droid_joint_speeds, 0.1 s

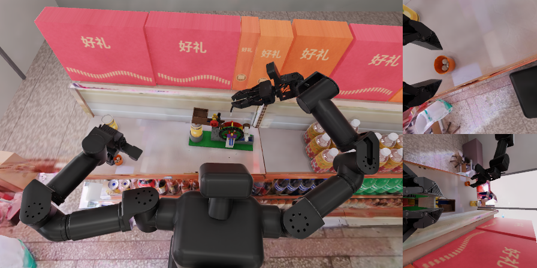R joints -106 -54 76 -96 -72 39 60, 477 -54 328, 1 87 -49, 100 -1 -1, 25. L joints -76 108 -75 -132 -12 6 -85, 301 484 69, 9 24 -97, -94 35 0, 65. Camera -167 46 1088, 53 3 -85, 8 -100 1

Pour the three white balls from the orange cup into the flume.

[0.00, 0.00, 0.00, 0.00, 0.00, 0.00, 0.00, 0.86, 0.00, 0.00, 0.00, 0.00, 0.00, 0.00, 0.00, 0.37]
